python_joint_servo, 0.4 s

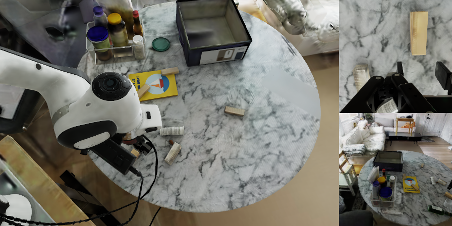R joints 2 3 -23 -149 2 152 -30, 406 -165 97, -2 -1 -100, -9 100 -1, 50. Camera 300 -388 774, 35 29 -89, 64 -77 1
arm.servo_j([0.030, 0.045, -0.403, -2.605, 0.039, 2.661, -0.519])
arm.gripper.move(0.050)

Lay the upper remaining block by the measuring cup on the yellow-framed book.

arm.servo_j([0.006, -0.053, -0.424, -2.723, -0.007, 2.704, -0.582])
